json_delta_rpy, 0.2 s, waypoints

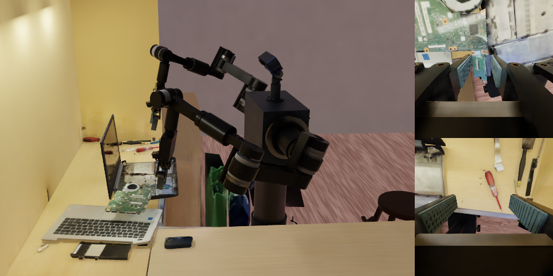R 535 -356 134, 21 0 -98, 3 -100 1, 84. L 521 155 82, 17 -8 -98, -30 -95 3, 33. Base. Camera 573 1725 832, -13 -93 -34, -99 14 0

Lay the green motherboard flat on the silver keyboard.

{"right": {"position": {"x": 0.1, "y": -0.2, "z": 0.2}}, "left": {"position": {"x": 9.4, "y": 55.1, "z": -7.0}, "rotation": {"roll": 0.3, "pitch": 0.4, "yaw": 3.0}, "grip": 0.00}}
